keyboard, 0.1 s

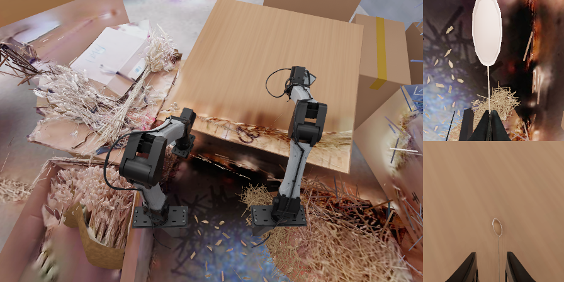R 444 912 764, 47 71 52, 72 3 -69, 24. L -103 935 447, 2 100 6, 38 -6 92, 1. Camera 1455, 1 88 47, 100 -1 0

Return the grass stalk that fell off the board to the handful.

L> r18 w7 x1
